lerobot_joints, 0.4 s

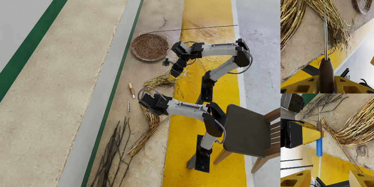R joints -3 65 46 -34 -55 25, 270 -108 207, 39 80 -45, 8 -52 -85, 40. L joints -15 96 71 -44 49 -20, 316 15 168, 4 -79 -62, -11 -62 78, 14. Camera 292 605 1153, 12 -51 -85, -97 -23 0
{"right_j1.pos": -3.2, "right_j2.pos": 65.2, "right_j3.pos": 46.0, "right_j4.pos": -33.7, "right_j5.pos": -54.8, "right_j6.pos": 25.0, "right_grip.pos": 42, "left_j1.pos": -15.4, "left_j2.pos": 95.8, "left_j3.pos": 71.2, "left_j4.pos": -44.2, "left_j5.pos": 48.7, "left_j6.pos": -19.9, "left_grip.pos": 15}

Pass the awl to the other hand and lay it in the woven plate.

{"right_j1.pos": -1.1, "right_j2.pos": 64.3, "right_j3.pos": 40.9, "right_j4.pos": -25.3, "right_j5.pos": -59.4, "right_j6.pos": 33.0, "right_grip.pos": 42, "left_j1.pos": -18.3, "left_j2.pos": 94.1, "left_j3.pos": 69.0, "left_j4.pos": -37.1, "left_j5.pos": 52.1, "left_j6.pos": -29.5, "left_grip.pos": 0}
